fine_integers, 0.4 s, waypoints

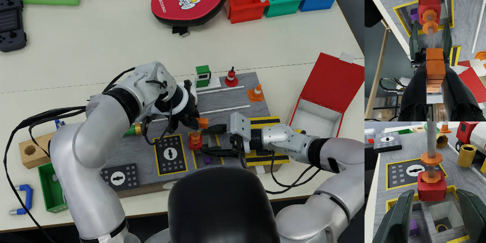R 275 -47 108, 22 94 -27, 97 -24 -1, 45. L 278 -21 204, -10 -46 -88, 97 -22 0, 13. Camera -55 55 849, 46 -7 -88, -14 -99 0
27547,-4745,10823,-16061,-12469,-12079,4468,27759,-2135,20411,21775,17354,-5407,1301

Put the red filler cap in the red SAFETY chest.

27554,-3079,10329,-15916,-12705,-12052,4574,27743,-2130,20377,21754,17404,-5413,0
